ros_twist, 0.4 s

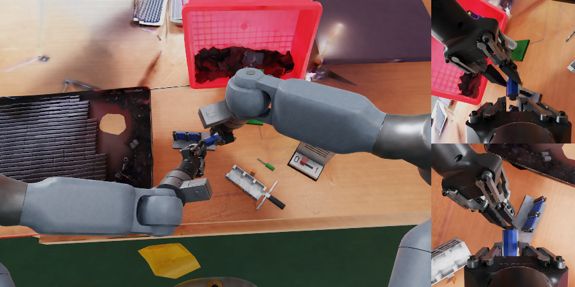R 539 -22 119, 13 23 -96, 92 33 20, 26. L 526 9 118, 79 -32 -53, -61 -27 -74, 20. Camera 155 0 901, 43 -3 -90, -5 -100 1

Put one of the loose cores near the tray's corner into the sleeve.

right_twist: {linear: {x: 0.000, y: 0.001, z: 0.001}, angular: {x: 0.01, y: 0.00, z: 0.00}}
right_gripper: {position: 0.000}
left_twist: {linear: {x: -0.003, y: 0.003, z: -0.001}, angular: {x: 0.00, y: 0.00, z: 0.00}}
left_gripper: {position: 0.022}
